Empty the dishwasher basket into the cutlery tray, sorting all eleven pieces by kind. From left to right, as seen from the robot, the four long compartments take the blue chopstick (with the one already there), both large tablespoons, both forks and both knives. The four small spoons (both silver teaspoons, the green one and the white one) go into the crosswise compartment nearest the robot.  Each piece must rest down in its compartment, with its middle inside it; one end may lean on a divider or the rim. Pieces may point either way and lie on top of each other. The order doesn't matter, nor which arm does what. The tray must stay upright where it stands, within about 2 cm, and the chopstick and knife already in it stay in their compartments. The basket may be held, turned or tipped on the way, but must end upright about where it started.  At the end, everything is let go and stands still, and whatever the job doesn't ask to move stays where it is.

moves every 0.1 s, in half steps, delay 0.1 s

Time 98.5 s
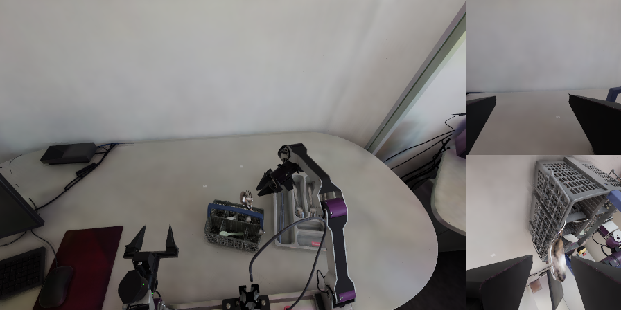C548 R522685361425556466505453412044 L432670320497498600600501503088

R473514490500498502476
R471516489500496502486
R473514488
R479514492
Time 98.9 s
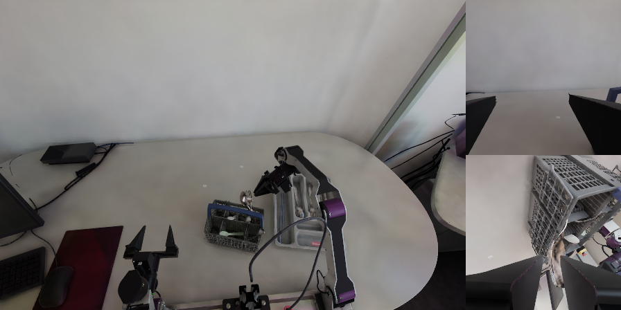C548 R519687360425556465506452412021 L432670320497498600600501503088

R481512492
R483506491
R485504491
R485506491
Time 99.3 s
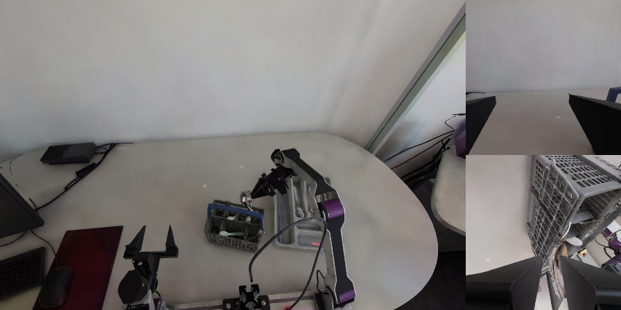C548 R515690359425556465506452412021 L432670320497498600600501503088

R485506493
R487504493
R492500497502500502479
R494498499502500502479
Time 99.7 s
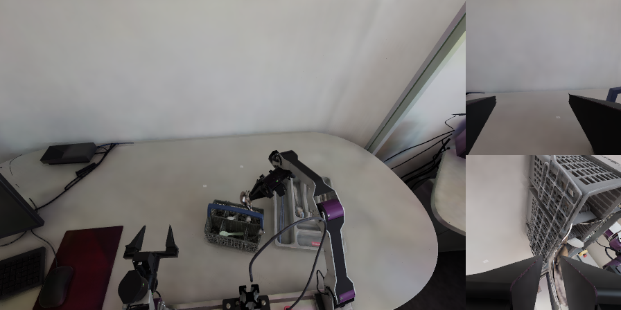C548 R514691358425556465505452412009 L432670320497498600600501503088

R496498498502500500491
hold
R496500498
hold
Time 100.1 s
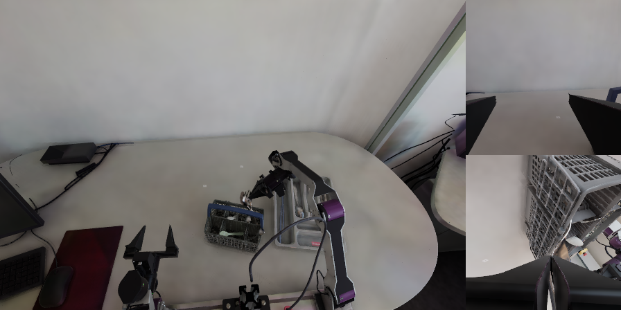C548 R513691357424555465505452413003 L432670320497498600600501503088

hold
hold
hold
R503488510501500506498
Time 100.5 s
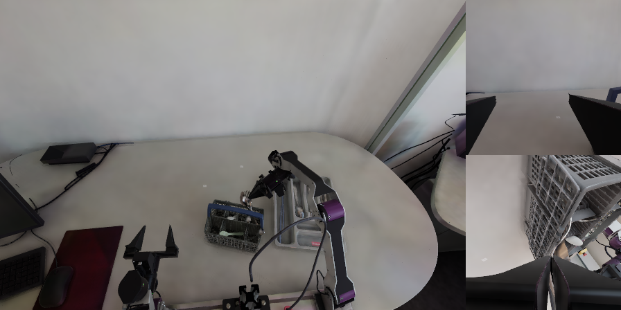C548 R513690357424555465506452412003 L432670320497498600600501503088

R508474517499502512498
R514454519499506516498
R522446518500512518498
R530428519500516518498
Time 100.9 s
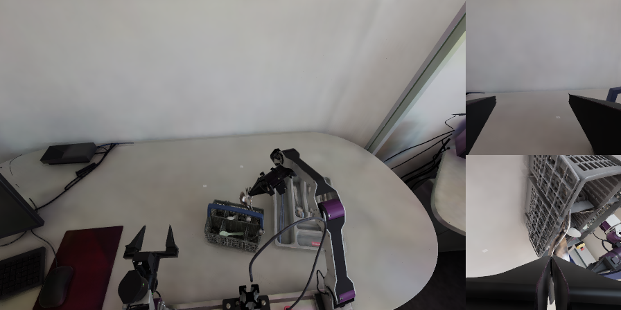C548 R514685360419549468507454412003 L432670320497498600600501503088

R534410521502516520498
R534400525505516516498
R531394527509514511498
R518392517519510506498
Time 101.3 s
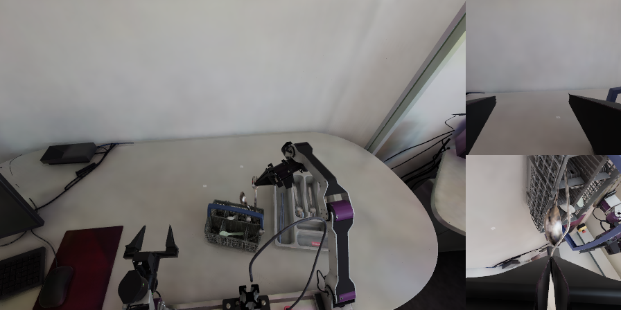C548 R520669365412541477504457410003 L432670320497498600600501503088

R510394505526506502498
R506430497520502500498
R504464498508502501498
R502492498
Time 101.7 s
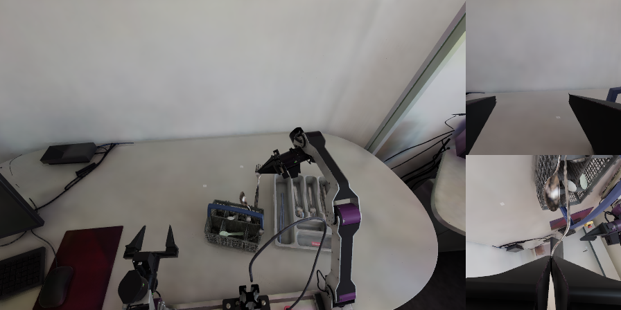C548 R521655366411542485502470404003 L432670320497498600600501503088

hold
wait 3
R506490499508500499498
R508482501520500498498
R517474507532496497498
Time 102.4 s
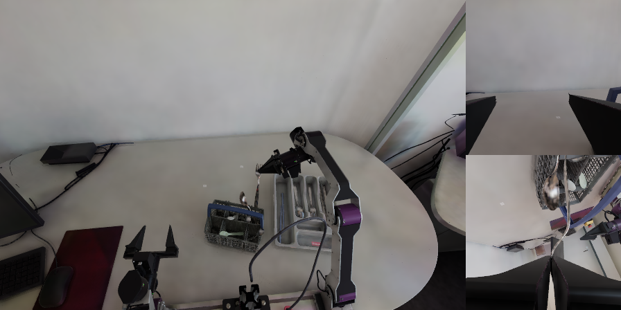C548 R521655366411543486501470404003 L432670320497498600600501503088

R523466510540494498498
R533478509540492496498
R539490505540490494498
R546510498537490493498
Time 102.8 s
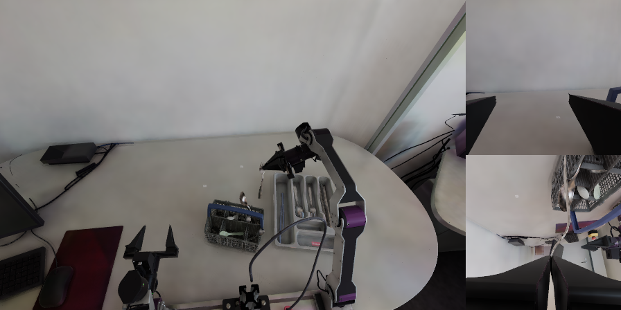C548 R527652368413548493508499400003 L432670320497498600600501503088

R549524492537490493498
R545540492535492487498
R539546492535492483498
R530544499534494481498
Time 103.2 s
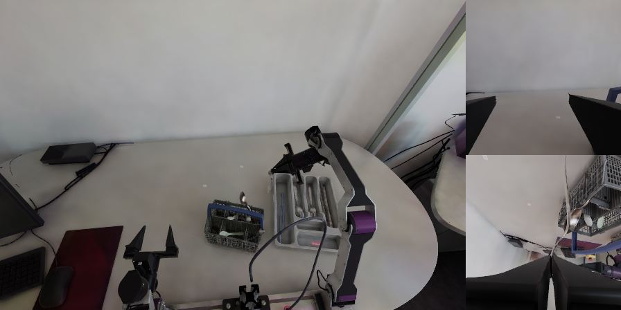C548 R534658367417555499514520403003 L432670320497498600600501503088

R527540506534496479498
R533536511534492477498
R539530511534490477498
R551530510532488479498
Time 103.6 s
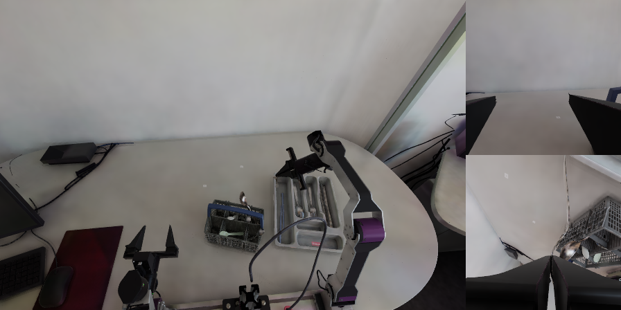C548 R540666368426567509524539411002 L432670320497498600600501503088

R558528503530484479498
R564530498528484479498
R562532495528484479498
R559532491528484477498
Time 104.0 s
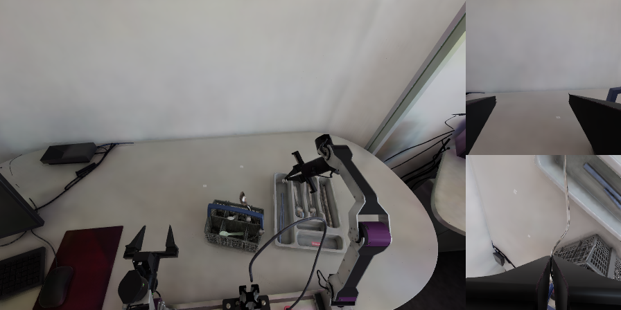C548 R551673369435574515541551424002 L432670320497498600600501503088

R557532487528484475498
R555528487526482474498
R553528485524482474498
R549528490522482472498
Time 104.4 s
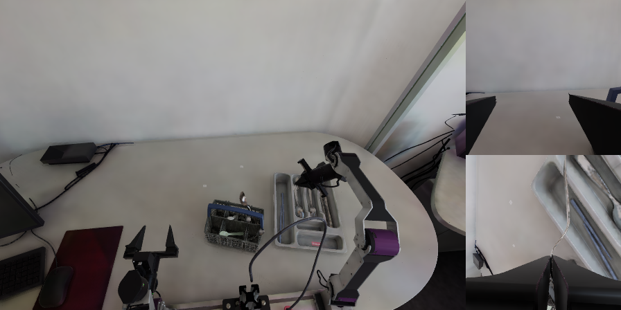C548 R563680366447582522561554443002 L432670320497498600600501503088

R547530492521484470498
R542536496521482470498
R538540497519482470498
R536544495519484468498
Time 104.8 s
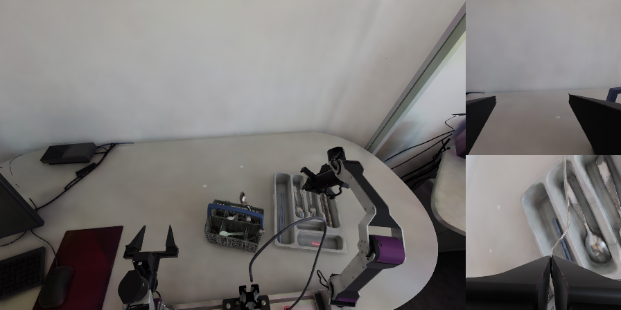C548 R571686366460588527576548457002 L432670320497498600600501503088

R536544493521484468498
R538538481521482470498
R542534472520480472498
R545536466520480472498
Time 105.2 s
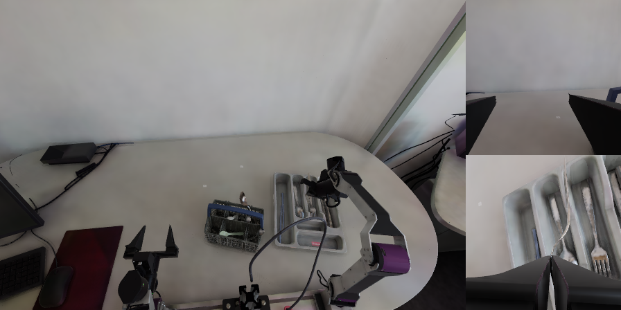C548 R579696363477590536591533475002 L432670320497498600600501503088

R547540464520480472498
R535554467514482477498
R524560476510484481498
R511544485507490487498
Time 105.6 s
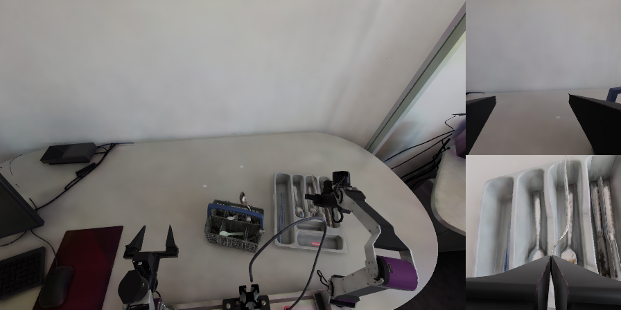C548 R585703358485589543597521490002 L432670320497498600600501503088

R507538489503494492498
R504536498505494493498
R502536498504494496498
R501536494500496496498
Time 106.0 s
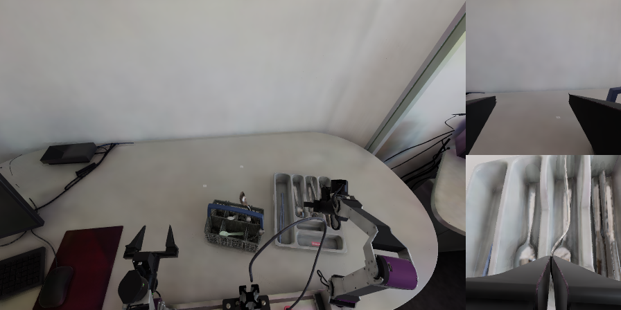C548 R586711357488588546599516495002 L432670320497498600600501503088

R502520498
R502514500
R502514502
R502518500
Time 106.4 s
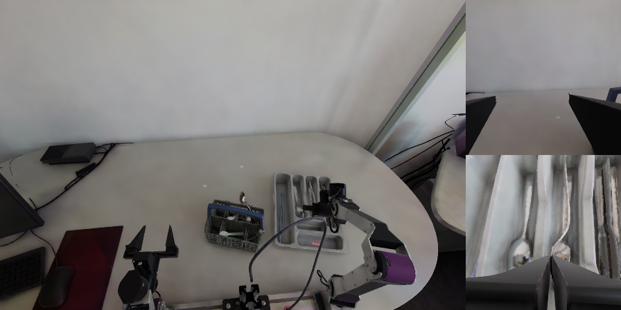C548 R586715356489588546599515496002 L432670320497498600600501503088

R502518500502498498498
R500516500
R500514500
R502510500500498498514
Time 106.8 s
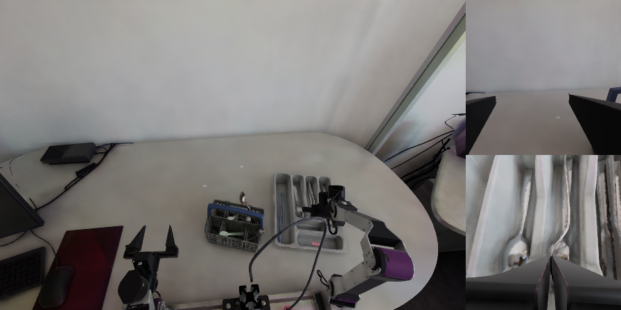C548 R586718356489588546599515496002 L432670320497498600600501503088

R502504500502498498512
R502502500502498498509
hold
hold
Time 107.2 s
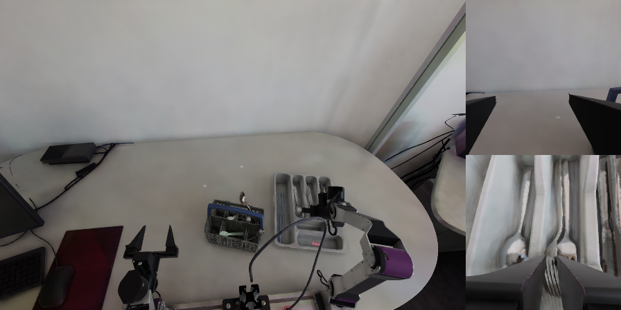C548 R586718356489588546599514497013 L432670320497498600600501503088

hold
hold
R500468500500494496500
R500438498497490492500
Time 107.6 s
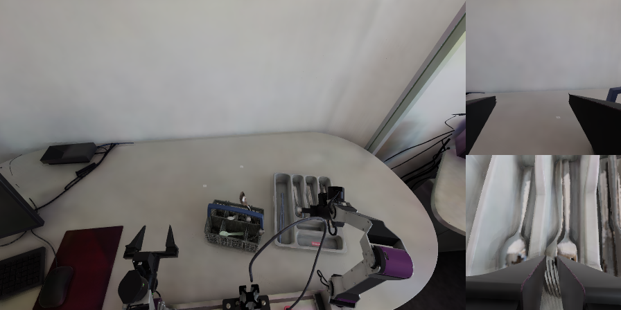C548 R586718356489588546599514498013 L432670320497498600600501503088

R493416509499480488532
R485408517500470482532
R474424520498466482520
R468438523498466482500
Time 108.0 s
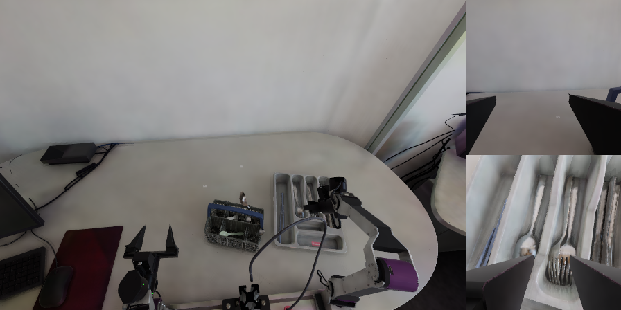C548 R585706356491591541599504513043 L432670320497498600600501503088

R462458523496464482500
R456470526497462484500
R452482524495462484500
R450488525495464484500
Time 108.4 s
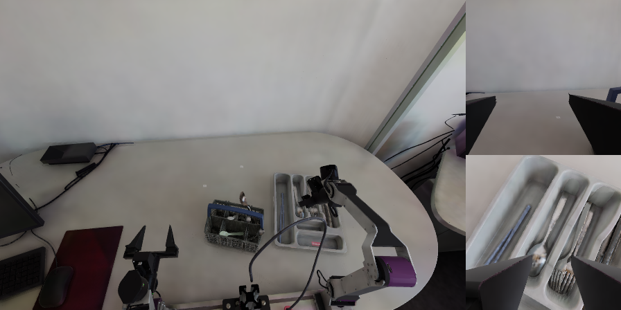C548 R577698361492593537591492541045 L432670320497498600600501503088

R448488523495464484500
R448488521497462484500
R449484517497462484500
R451482512495464484500
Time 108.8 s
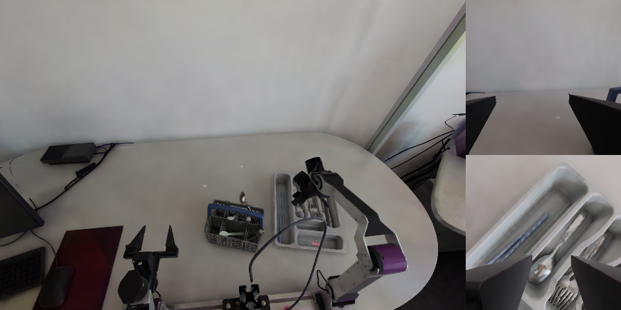C548 R569696364493594533578484560045 L432670320497498600600501503088

R451478512495464484500
R451478512497462484500
R453478510497462484500
R453480508497464484500
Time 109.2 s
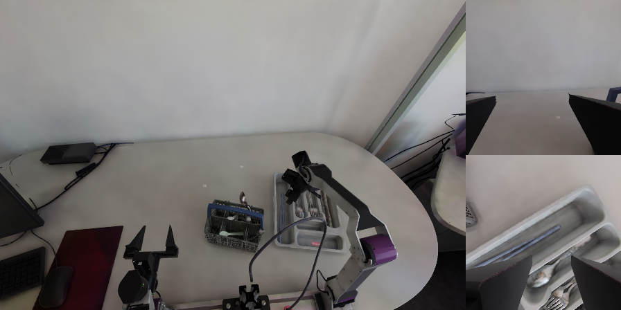C548 R559691366496596529555478581045 L432670320497498600600501503088

R452482506496464482500
R452484506496462482500
R450486504497462484500
R450486504497464484500
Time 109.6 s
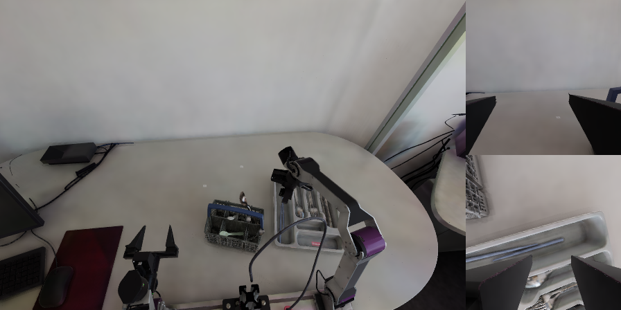C548 R550688367500596527529474592045 L432670320497498600600501503088

R450486502499464484500
R452486502499462484500
R452486498496462482500
R451484496496464482500
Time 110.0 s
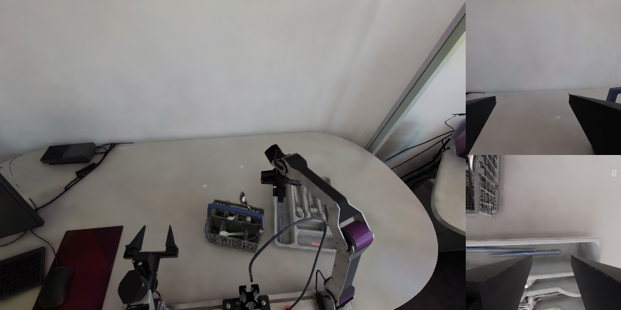C548 R542686367504596527505473596045 L432670320497498600600501503088

R449484496499464484500
R451482494499464484500
R453482492499464484500
R453484492499462484500
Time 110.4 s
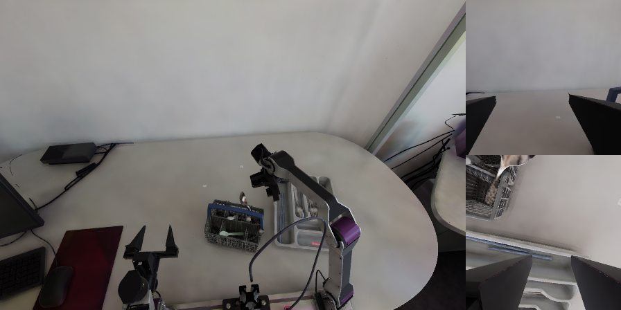C548 R534683367508596527478475594045 L432670320497498600600501503088

R453484492498462482500
R453486490498464482500
R451486488499464484500
R453486486499464484500
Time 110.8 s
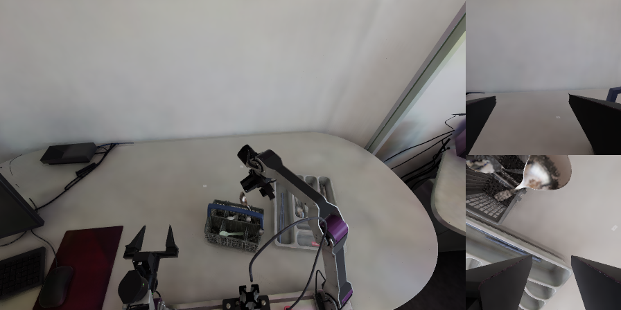C548 R525680365512595529451480585045 L432670320497498600600501503088

R454486484498464482500
R454488482498462482500
R454490480498462482500
R456490478498464482500
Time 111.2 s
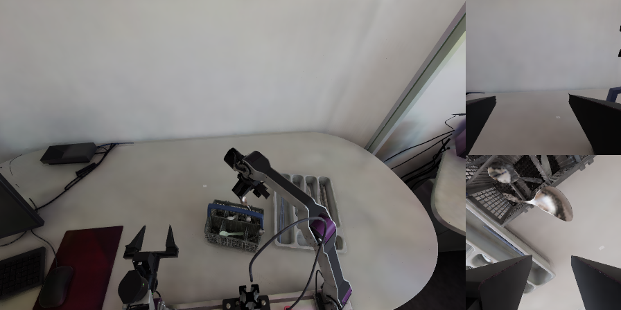C548 R516677362515593533427489567045 L432670320497498600600501503088

R460490475497466484500
R466494477497472486500
R474494480499478488500
R480498484499482490500
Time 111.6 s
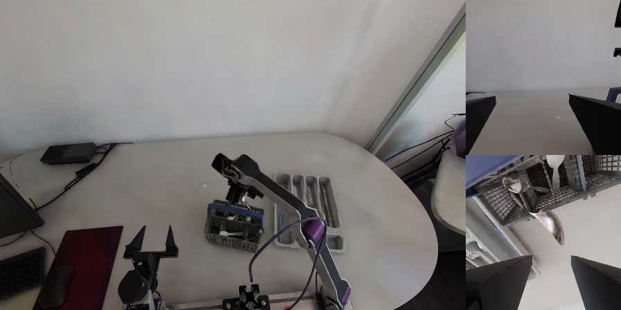C548 R510675358517592535415496552045 L432670320497498600600501503088

R485498485497486492500
R489500487497488492500
R487500487497488492500
R487500487497488492500
